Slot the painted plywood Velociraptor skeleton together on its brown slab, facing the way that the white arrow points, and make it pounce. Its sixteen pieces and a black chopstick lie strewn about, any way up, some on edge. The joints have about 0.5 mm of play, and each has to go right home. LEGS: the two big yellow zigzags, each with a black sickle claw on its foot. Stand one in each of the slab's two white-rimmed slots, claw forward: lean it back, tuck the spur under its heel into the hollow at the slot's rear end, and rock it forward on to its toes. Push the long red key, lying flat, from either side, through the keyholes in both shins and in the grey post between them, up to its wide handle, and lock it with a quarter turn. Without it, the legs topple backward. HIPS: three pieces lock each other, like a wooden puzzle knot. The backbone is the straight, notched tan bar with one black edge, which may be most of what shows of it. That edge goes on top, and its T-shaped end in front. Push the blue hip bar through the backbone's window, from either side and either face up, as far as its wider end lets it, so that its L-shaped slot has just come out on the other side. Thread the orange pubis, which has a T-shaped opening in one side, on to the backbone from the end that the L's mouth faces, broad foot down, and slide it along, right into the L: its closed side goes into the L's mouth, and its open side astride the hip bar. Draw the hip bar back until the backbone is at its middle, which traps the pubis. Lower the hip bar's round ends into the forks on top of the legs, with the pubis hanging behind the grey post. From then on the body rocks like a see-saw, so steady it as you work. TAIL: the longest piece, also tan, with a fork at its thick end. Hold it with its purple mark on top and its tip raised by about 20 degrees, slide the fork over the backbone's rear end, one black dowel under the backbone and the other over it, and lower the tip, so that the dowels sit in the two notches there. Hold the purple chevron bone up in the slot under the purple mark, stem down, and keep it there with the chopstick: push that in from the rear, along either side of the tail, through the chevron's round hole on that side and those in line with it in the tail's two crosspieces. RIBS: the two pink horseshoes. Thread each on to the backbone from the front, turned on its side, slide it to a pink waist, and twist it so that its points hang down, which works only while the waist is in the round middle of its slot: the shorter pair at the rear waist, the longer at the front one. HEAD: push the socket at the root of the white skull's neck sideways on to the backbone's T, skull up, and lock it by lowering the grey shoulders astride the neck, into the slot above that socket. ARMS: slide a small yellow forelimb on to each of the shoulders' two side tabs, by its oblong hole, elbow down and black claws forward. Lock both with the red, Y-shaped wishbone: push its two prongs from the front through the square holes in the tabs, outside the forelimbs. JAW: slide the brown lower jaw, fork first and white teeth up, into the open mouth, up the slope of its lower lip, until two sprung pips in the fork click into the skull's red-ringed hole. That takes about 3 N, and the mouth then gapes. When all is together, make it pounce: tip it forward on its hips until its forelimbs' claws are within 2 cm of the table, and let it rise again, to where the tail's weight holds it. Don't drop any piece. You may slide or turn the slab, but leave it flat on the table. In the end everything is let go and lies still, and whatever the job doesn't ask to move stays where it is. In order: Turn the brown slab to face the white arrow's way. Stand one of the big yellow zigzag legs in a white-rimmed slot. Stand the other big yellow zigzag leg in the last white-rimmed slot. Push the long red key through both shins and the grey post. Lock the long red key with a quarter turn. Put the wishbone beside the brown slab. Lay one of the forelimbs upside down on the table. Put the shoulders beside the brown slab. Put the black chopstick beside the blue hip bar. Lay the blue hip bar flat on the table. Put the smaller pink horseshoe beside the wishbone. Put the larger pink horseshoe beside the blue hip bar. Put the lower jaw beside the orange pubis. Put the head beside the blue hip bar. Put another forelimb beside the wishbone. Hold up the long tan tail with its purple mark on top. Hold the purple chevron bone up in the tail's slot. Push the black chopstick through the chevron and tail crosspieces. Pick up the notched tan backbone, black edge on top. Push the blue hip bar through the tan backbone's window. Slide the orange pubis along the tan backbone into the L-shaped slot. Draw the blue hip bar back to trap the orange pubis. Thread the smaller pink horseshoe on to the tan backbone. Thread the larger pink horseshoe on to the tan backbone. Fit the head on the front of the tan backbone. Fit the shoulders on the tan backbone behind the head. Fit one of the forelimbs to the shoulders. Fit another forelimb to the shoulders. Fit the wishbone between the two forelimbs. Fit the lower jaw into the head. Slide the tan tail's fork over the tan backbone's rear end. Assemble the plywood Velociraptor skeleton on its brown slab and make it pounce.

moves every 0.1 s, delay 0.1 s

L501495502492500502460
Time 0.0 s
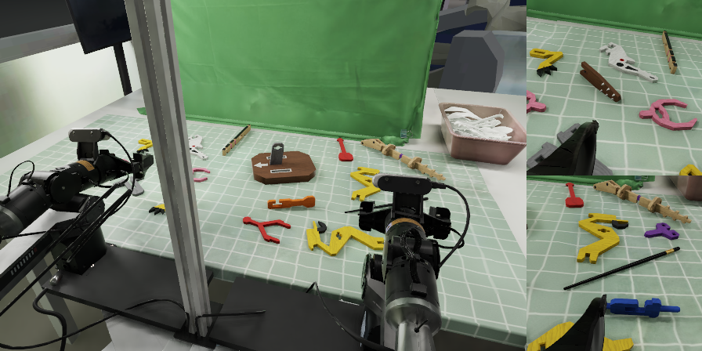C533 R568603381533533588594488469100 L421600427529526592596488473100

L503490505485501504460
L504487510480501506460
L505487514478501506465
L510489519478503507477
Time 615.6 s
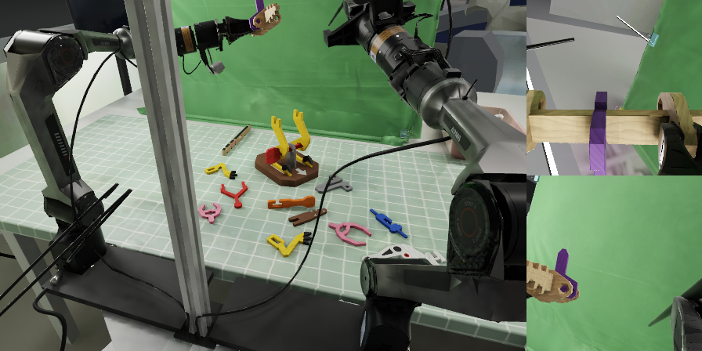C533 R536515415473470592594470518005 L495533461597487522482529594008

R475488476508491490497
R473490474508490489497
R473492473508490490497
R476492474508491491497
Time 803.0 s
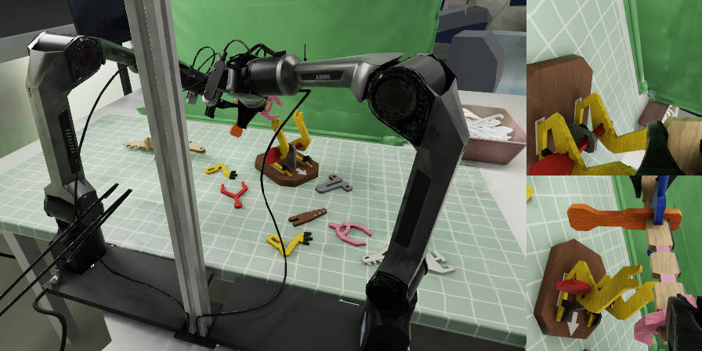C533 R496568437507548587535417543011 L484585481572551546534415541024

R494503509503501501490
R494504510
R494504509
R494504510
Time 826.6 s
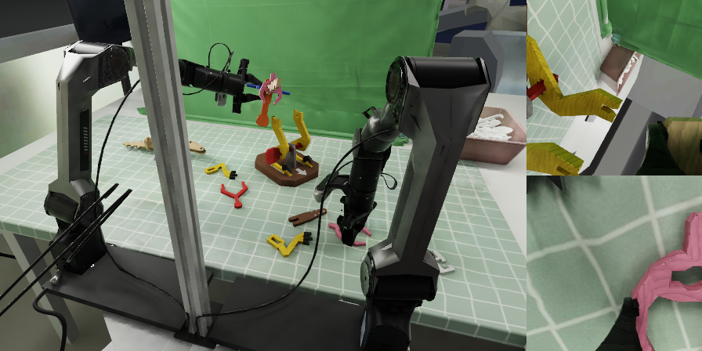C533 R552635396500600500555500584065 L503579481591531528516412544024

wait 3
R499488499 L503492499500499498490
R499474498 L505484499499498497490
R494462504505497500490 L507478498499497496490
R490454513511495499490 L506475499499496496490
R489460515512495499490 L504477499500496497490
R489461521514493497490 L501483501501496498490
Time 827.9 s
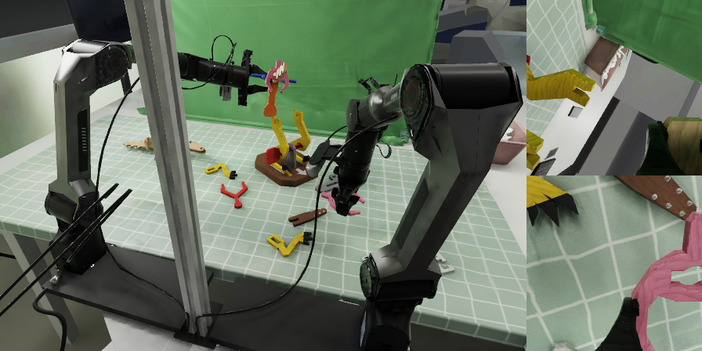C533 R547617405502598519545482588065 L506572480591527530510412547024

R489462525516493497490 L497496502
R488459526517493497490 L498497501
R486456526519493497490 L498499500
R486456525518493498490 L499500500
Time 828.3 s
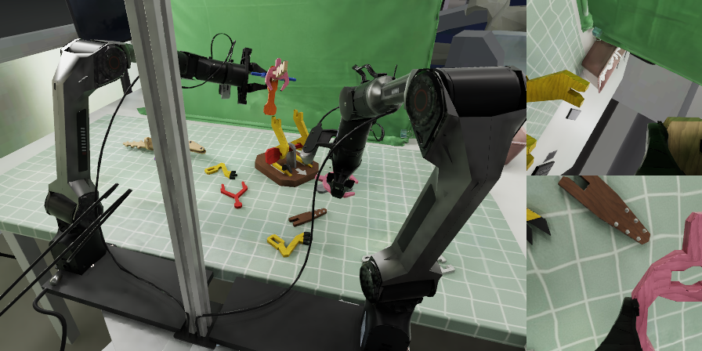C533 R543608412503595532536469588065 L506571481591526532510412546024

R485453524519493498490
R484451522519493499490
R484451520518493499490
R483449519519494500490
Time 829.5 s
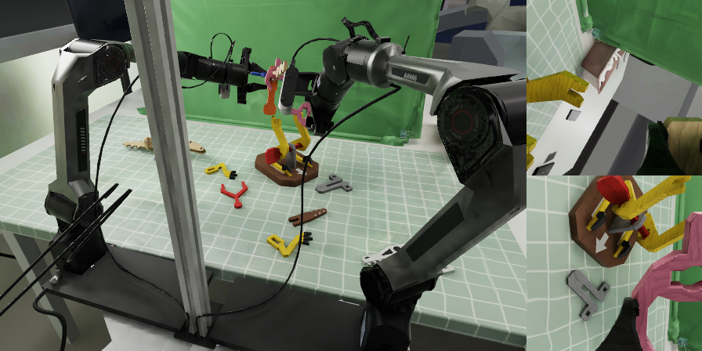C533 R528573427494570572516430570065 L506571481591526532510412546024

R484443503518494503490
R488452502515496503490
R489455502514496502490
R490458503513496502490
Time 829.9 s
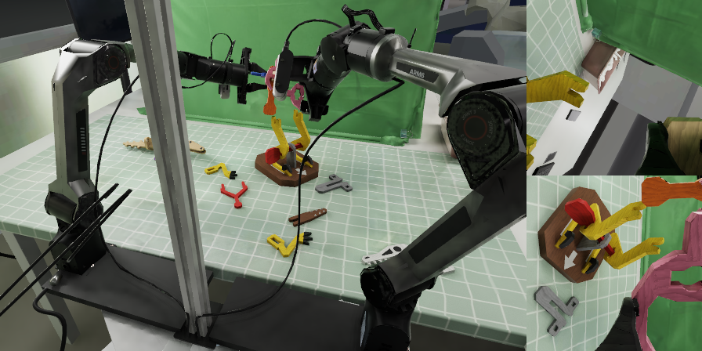C533 R524562428489560579513422561065 L506571481591526532510412546024

R490457503514496502490
R491459502513496502490
R493463501512497502490
R495467500510497503490
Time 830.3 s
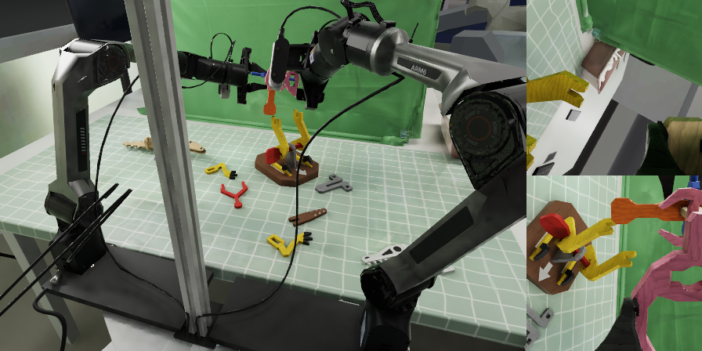C533 R520555430486553584510417554065 L506571481591526532510412546024

R496473502508498502490
R497477503507499502490
R496481505506499503490
R496484507506499502490
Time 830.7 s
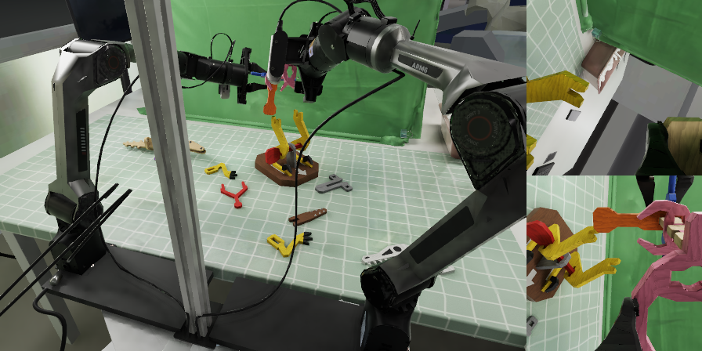C533 R519551431484548586509414550065 L506571481591526532510412546024

R496486508505499502490
R498487507504500502490
R499486504504500502490
R500486502504500502490
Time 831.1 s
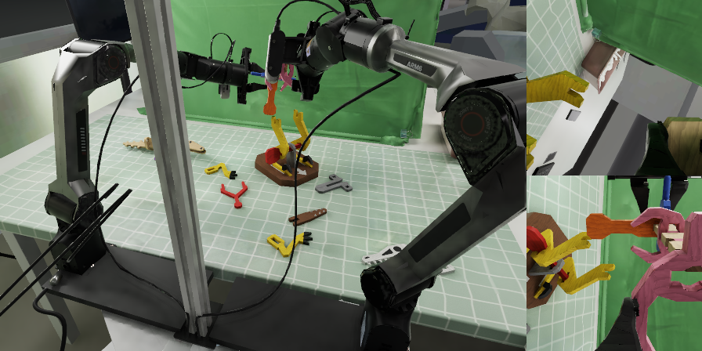C533 R518550433482547587509413549065 L506571481591526532510412546024

R500486500504500502490
R500487500503500502490
R500487500503500502490
R501489500
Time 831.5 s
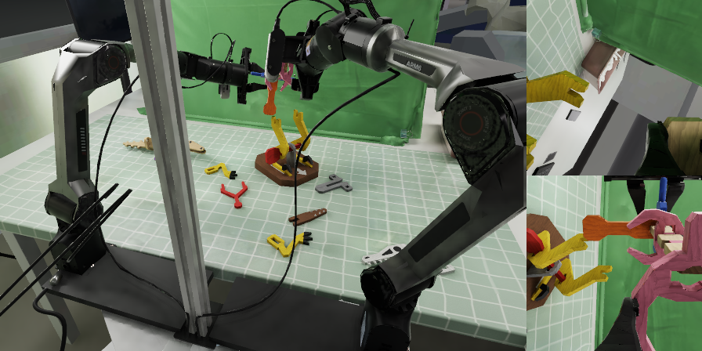C533 R518549434482546587509413548065 L506571481591526532510412546024

R501492499
R500495499
R500496499
R500497499
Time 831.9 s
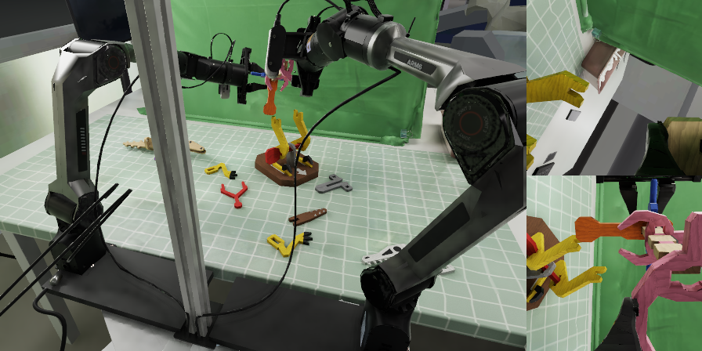C533 R518548434482544588510412546065 L506571481591526532510412546024

R500498499
R500498499
hold
hold
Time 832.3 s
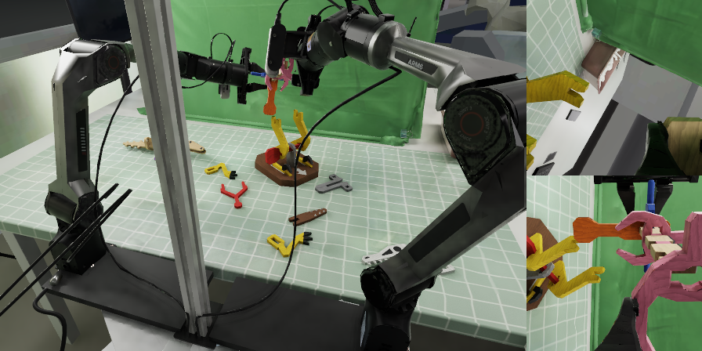C533 R518547434482544588510412546065 L506571481591526532510412546024

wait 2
R499502501499505498490
R498504503499509496490
R499505504499509496490
R501509505498507496490
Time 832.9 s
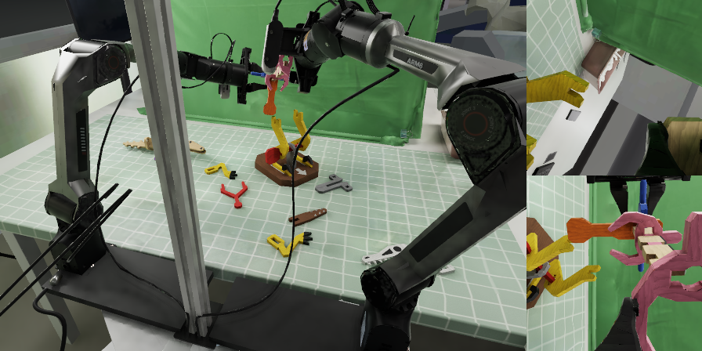C533 R517545434486543589512411544065 L506571481591526532510412546024

R501509503497504497490
R501508502497502497490
R500508502498501498490
R500508502498501497490
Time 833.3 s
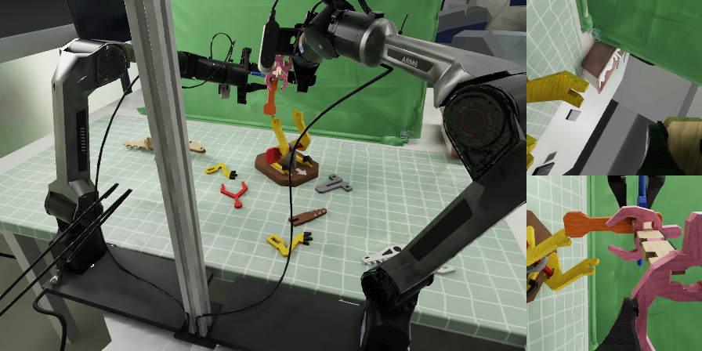C533 R518546434490543590513411544065 L506571481591526532510412546024

R500507502
R500506501
R501503500
R500501500
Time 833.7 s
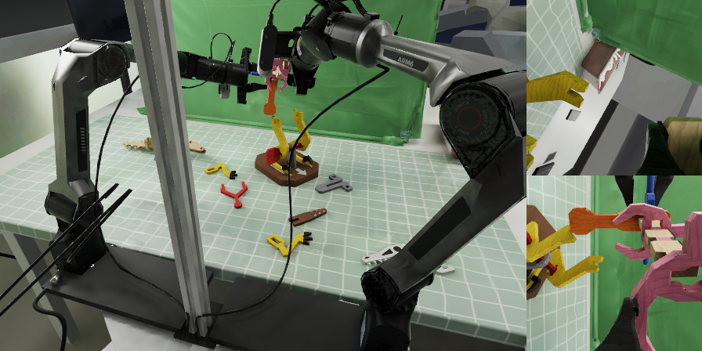C533 R517547435491545589511412545065 L506571481591526532510412546024

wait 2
R500502502
R500504505
R499505507
R498504508
R499502507
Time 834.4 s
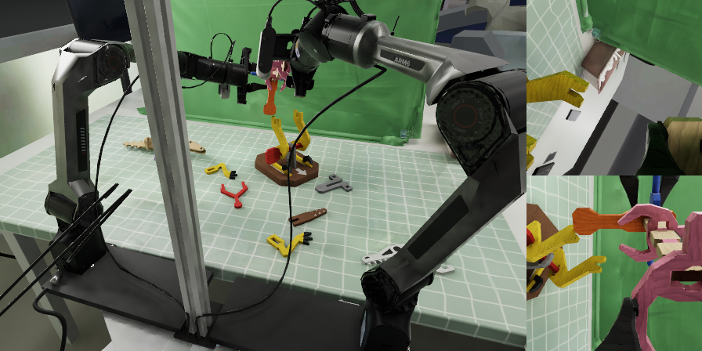C533 R517549436492546589510412546065 L506571481591526532510412546024

R500500504
R500499503
R499499503
R499499503
R499499503
R500500502
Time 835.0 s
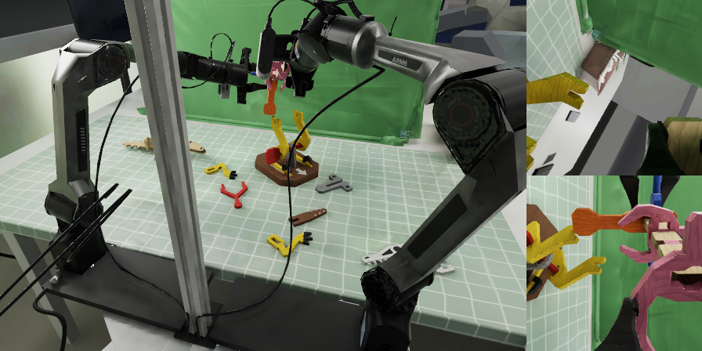C533 R517549436492545589511412546065 L506571481591527533509412546024

hold
hold
hold
L501500498
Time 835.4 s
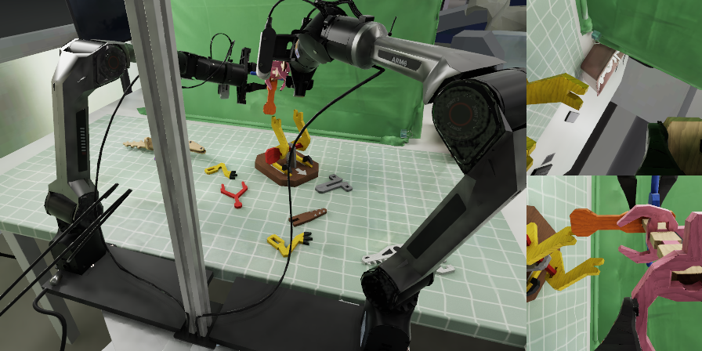C533 R517549437491545589511412545065 L505571481591527533509412546024

L501500498
L501500498
L501500498
L501500498
L501500498
L501500498
L501500498
L501500498
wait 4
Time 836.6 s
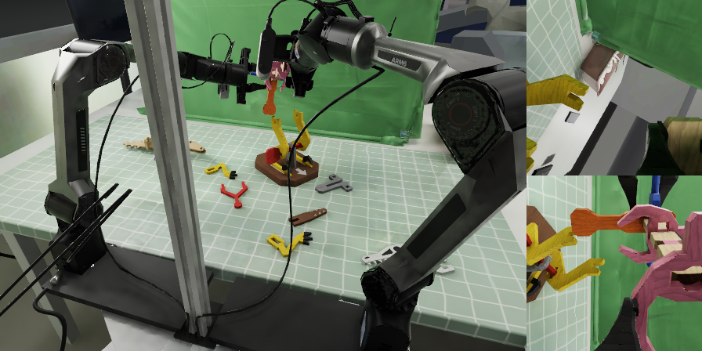C533 R517549437491545589511412545065 L505571481591527533509412546024

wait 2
R501500501
R503500501
R504501502
R505501502
R503501502
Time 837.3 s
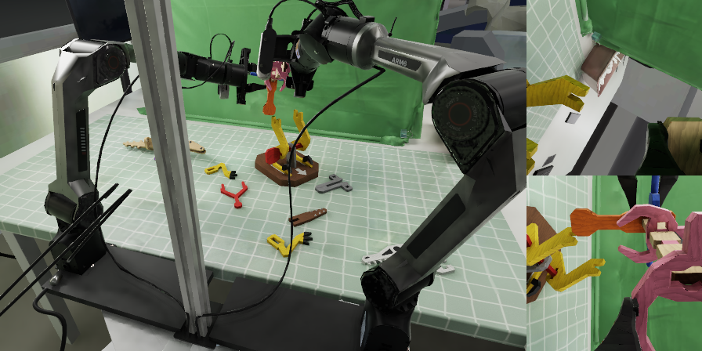C533 R517549437491545589511412546065 L505571482590527533509412546024

R501501502 L501499498
R500502504500498501490 L502499498
R500502505500496502490 L502499498
R500502505500497502490 L502499498
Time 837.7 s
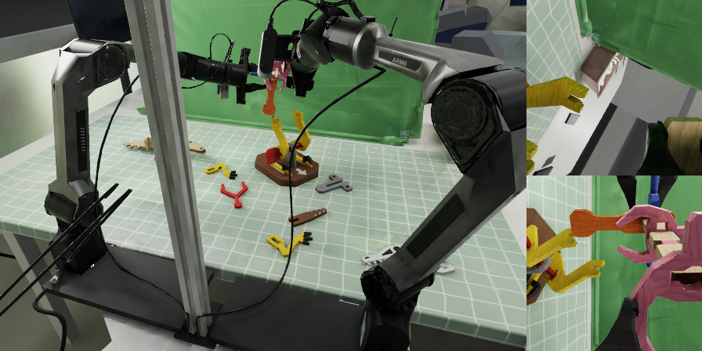C533 R517549438489545589511412546065 L505572482590527534509412546024

R500502503 L502499497
R500502502 L503498496
R500502502 L503498496
R501502502 L503498496
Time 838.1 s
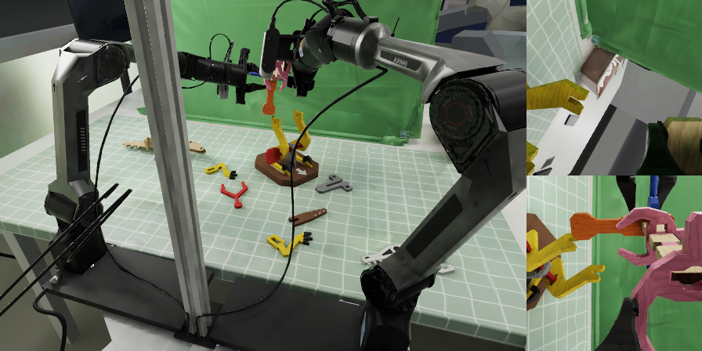C533 R517550438487544589512412546065 L505572482590527534509412546024

R501502502 L503498496
R501502502 L503498496
R501502502 L503498496
R500501499500501499490 L503498496
R500500497500502498490 L503498496
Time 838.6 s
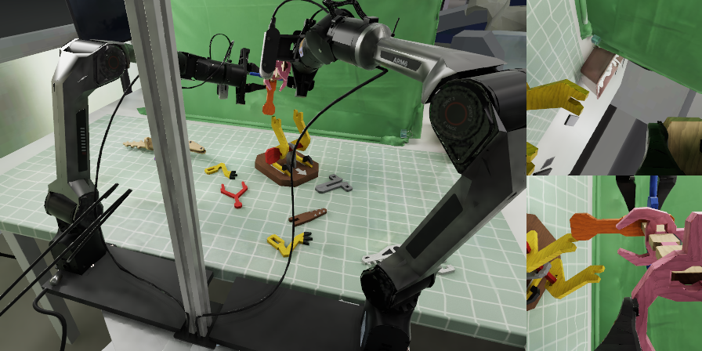C533 R517550438486544589512412546065 L505572482590527534509412546024

R501499495500503498490 L503498496
R501498494499503498490 L503498496
R503498495499503498490 L503498497
R505498496 L502499498
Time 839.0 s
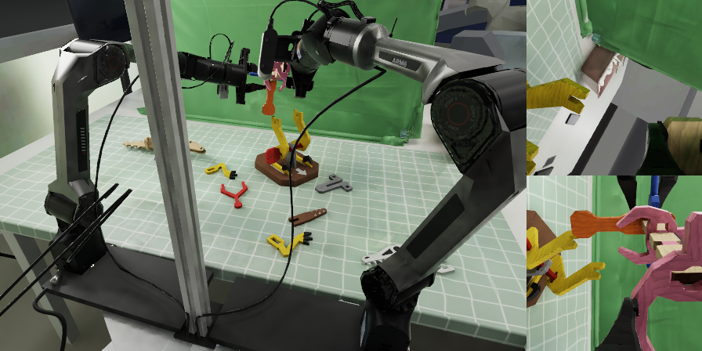C533 R517550438489545589511412546065 L505572482590527533509412546024

R505498497 L502499498
R504498497 L501499499
R504498498
R504499498
R504499498
R504498498
R504499498
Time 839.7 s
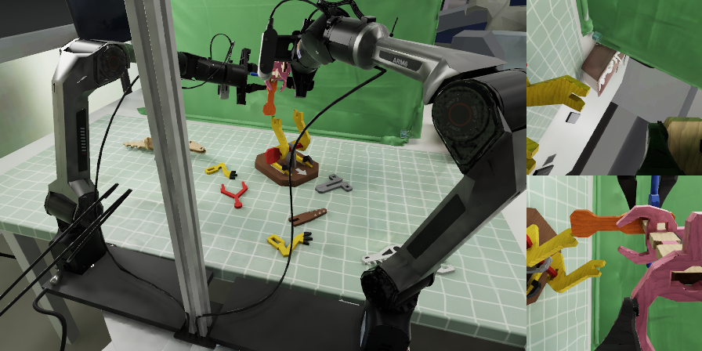C533 R517549437490545589511412546065 L505572481591527533509412546024

R503499499
R503499499
hold
L499499502
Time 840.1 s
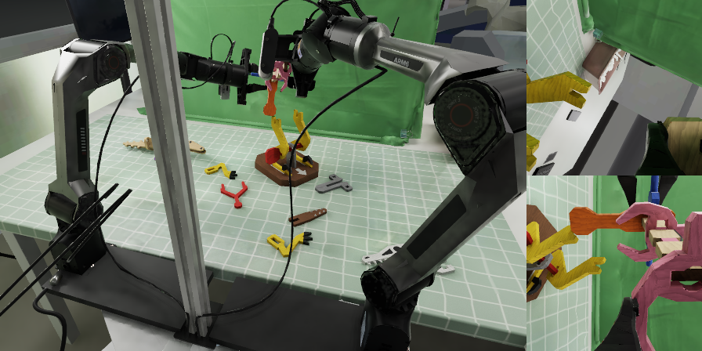C533 R518549437491545589511412546065 L506571480591526531510412546024

L495500508500497500490
L493502511500495501490
L493502511500495501490
L493502510500496501490
L494502509500496501490
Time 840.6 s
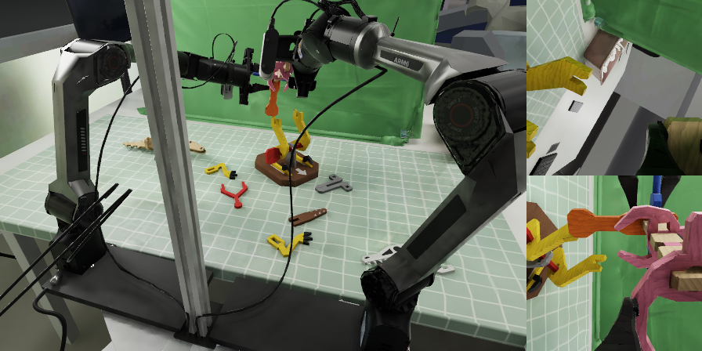C533 R518550437491546589511412546065 L507571478592526528511412546024

L495502508500496501490
L496502507500497500490
L496502506
R498499500 L497502504
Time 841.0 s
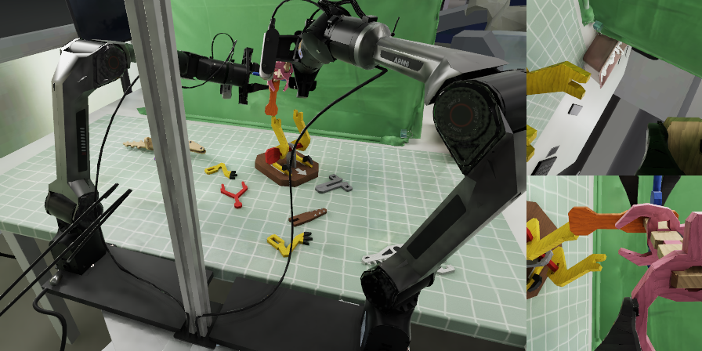C533 R519550437492546589511412546065 L507571479592526530510411545024

R498499500 L498502503
L499502502
L499502501
L501502499
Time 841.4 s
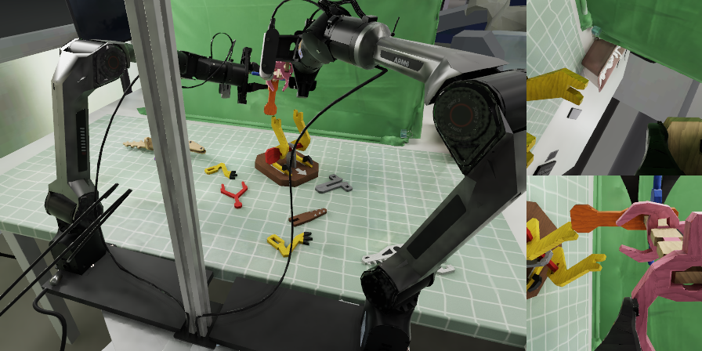C533 R519550437492545589511412546065 L506571481591526532510411545024

L503501497
L504501496
L503501496
R500499502501498501490 L502501497
R501498503502497501490 L502501497
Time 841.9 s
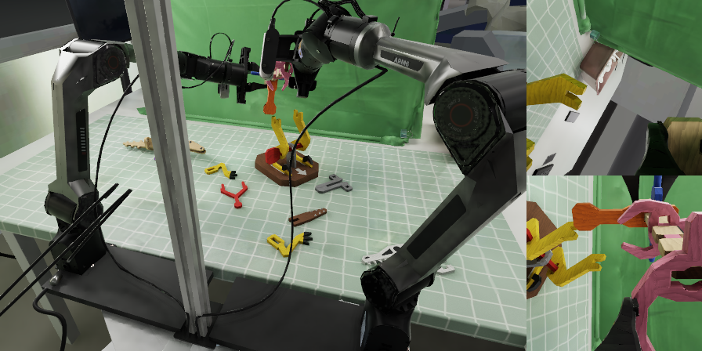C533 R518549437491545589511412546065 L505571481591526533509411545024

R501499503502497501490 L502501498
R501501503 L502501498
R501503501 L502501498
R501504500 L502500498
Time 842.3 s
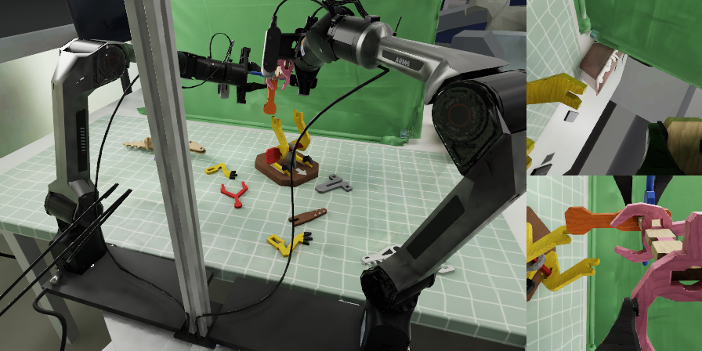C533 R519548438489543589510411544065 L505571481591526533509412546024

R500504500 L502500498
R500503500 L501500498
R500503500 L501499498
R500503500 L501499498
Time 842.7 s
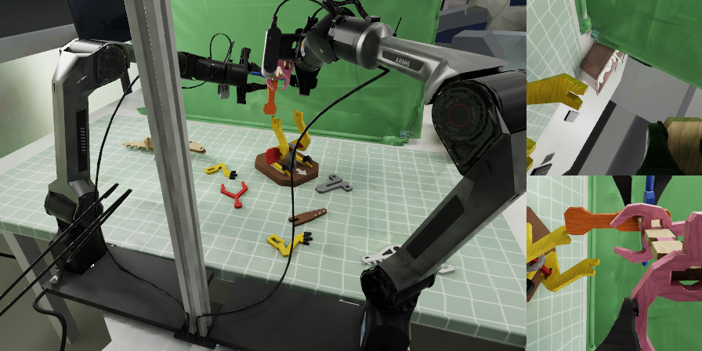C533 R519548438489543589511411544065 L505571481591526533509412546024

R500503500 L501499498
R500502500 L501499498
L501499498
hold
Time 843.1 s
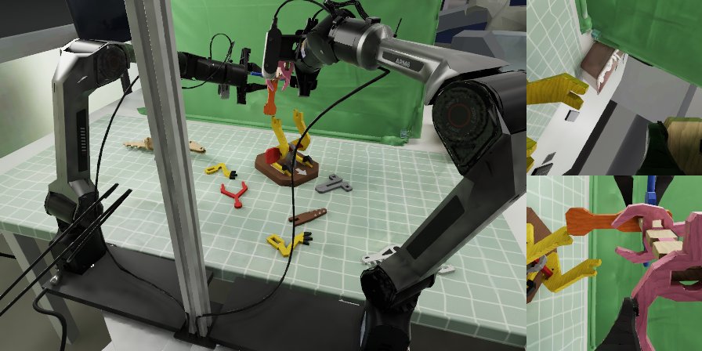C533 R519549438488543589511411545065 L505571481591526532509412546024

hold
hold
hold
hold
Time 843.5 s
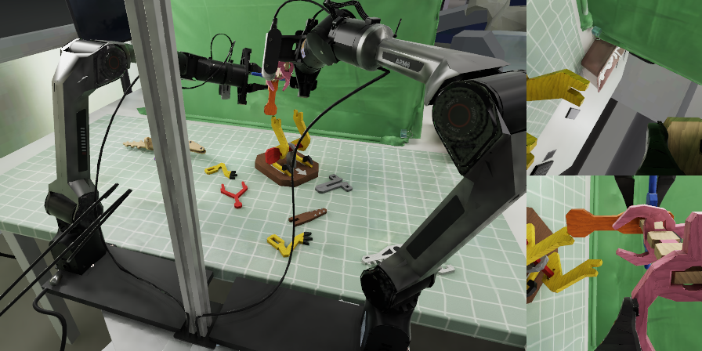C533 R518549438488544589511411545065 L506571481591526531509412546024

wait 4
R500501502500499500490
R499502503500497501490
R499503505500496502490
R498503506500496503490
R498504507498497502490
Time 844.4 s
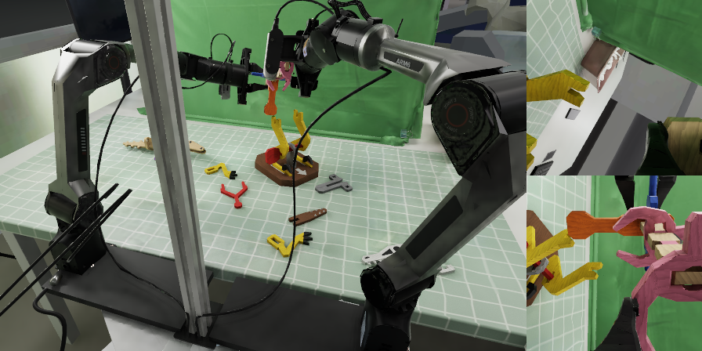C533 R518550438485544589510411545065 L506571481591526532509412546024

R497504509497498501490
R498503509497499500490
R498502508
R498502507
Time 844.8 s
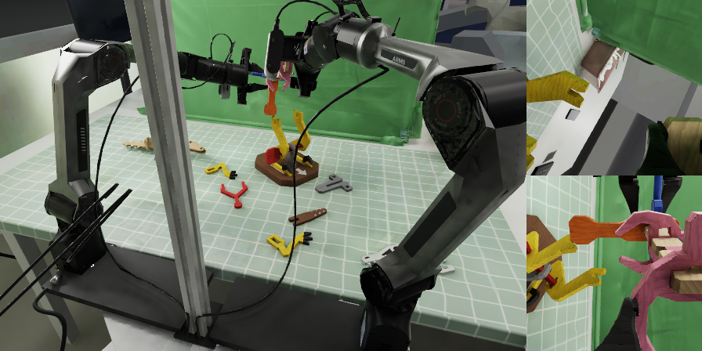C533 R518551441483546587510413548065 L506571481591526532509412546024

R498503504
R498504502
R498503503
R498503504
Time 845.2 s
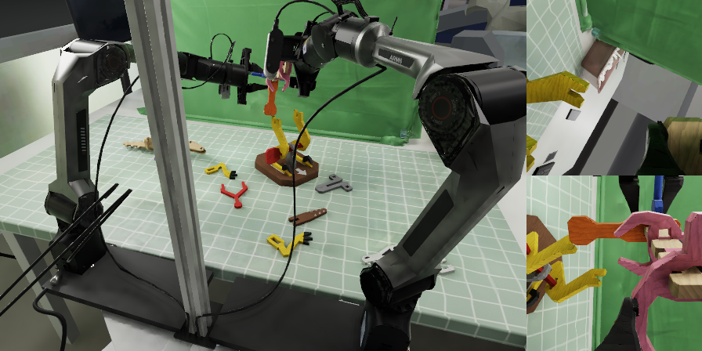C533 R518551442483546587510413548065 L506571481591526532509411545024

R498504505501500500490
R497504506503500500490
R498504507503500500490
R498506508
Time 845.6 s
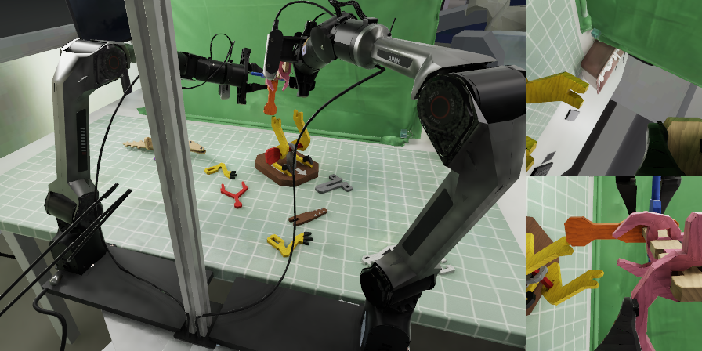C533 R518551443483544588511412546065 L505571481591526532509412546024

R497507509 L502500498
R497509510 L502500497
R497510511 L503500496
R497510512 L504499495
